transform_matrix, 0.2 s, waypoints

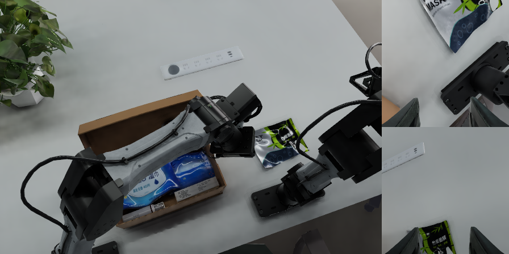R 171 -497 244, 72 16 -68, -16 -91 -39, 44. L 125 -187 129, -16 -44 -88, -44 -77 46, 45. Camera -75 21 827, 40 -13 -91, -32 -95 0
right matrix: 0.679 -0.164 0.716 0.171 -0.388 -0.908 0.160 -0.497 0.624 -0.386 -0.680 0.244; gripper: 0.044
left matrix: 0.882 -0.441 -0.164 0.125 -0.465 -0.768 -0.440 -0.187 0.068 0.464 -0.883 0.129; gripper: 0.045

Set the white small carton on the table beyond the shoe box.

left matrix: 0.724 -0.645 -0.244 0.115 -0.688 -0.648 -0.328 -0.146 0.054 0.405 -0.913 0.137
